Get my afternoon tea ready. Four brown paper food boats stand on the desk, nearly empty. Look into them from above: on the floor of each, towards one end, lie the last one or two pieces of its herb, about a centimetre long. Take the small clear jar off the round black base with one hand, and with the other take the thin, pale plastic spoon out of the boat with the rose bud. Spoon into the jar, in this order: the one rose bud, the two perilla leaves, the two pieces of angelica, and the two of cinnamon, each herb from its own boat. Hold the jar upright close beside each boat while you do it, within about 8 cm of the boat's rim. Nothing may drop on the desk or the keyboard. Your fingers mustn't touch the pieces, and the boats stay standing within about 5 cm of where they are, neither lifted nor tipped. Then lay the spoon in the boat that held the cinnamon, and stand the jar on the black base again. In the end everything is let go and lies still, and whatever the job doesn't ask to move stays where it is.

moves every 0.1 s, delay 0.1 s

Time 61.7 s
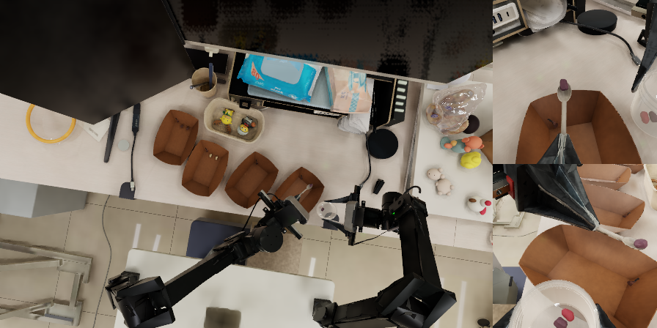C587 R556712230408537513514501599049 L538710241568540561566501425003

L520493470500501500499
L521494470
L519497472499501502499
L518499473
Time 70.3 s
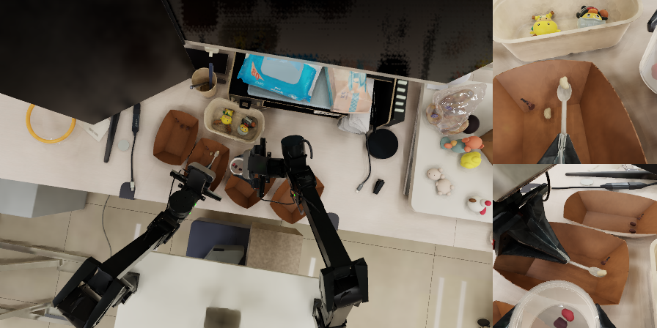C587 R490712262408538506507502600049 L471723264542549577588500452003

L499469498506499496499
L498471497504499498499
L497480496
L497488496
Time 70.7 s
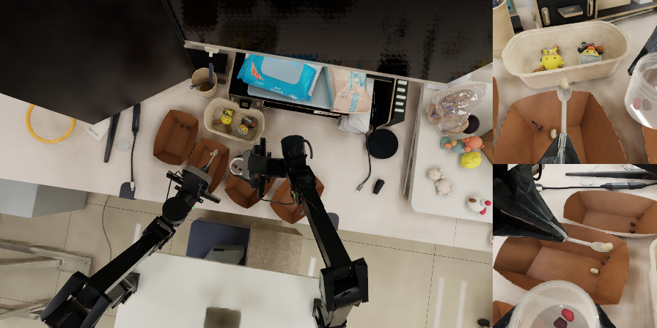C587 R490712262408538505507502600049 L471713264544540580588500452003

L498492498
L499495499
L500496500
L500496501
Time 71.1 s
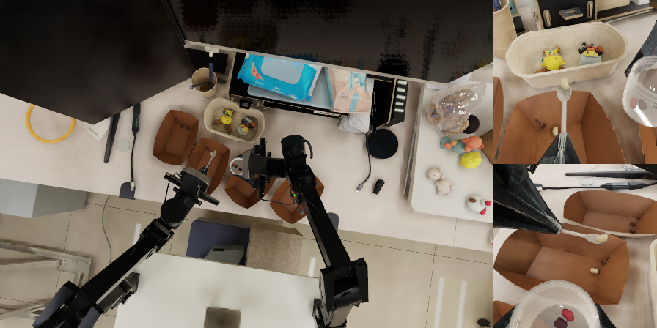C587 R490712262408538505507502600049 L470711263543542580588500452003

L500496501
L500496501
L500496501
L500497501
L500498500
hold
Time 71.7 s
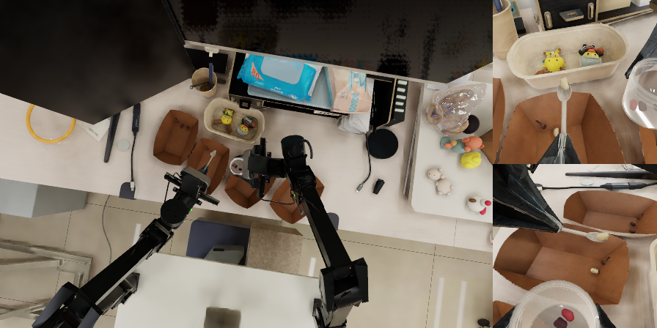C587 R490712262408538505507502600049 L470711263543541580588500453003

hold
hold
hold
hold
